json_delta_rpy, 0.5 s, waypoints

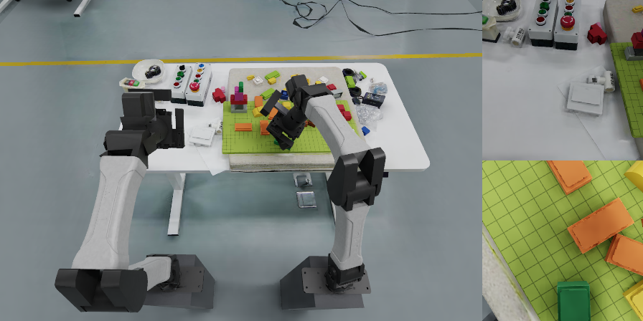R 426 -121 89, 18 32 -93, 87 -49 0, 57. L 337 248 222, 76 -1 -65, -2 -100 -1, 74. Camera -86 37 802, 52 0 -85, 1 -100 0

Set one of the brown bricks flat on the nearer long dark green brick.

{"right": {"position": {"x": 37.5, "y": -47.8, "z": 64.1}, "rotation": {"roll": 8.8, "pitch": -9.3, "yaw": -0.4}}, "left": {"position": {"x": -0.1, "y": 0.0, "z": -0.2}, "rotation": {"roll": 0.0, "pitch": 0.1, "yaw": 0.0}}}
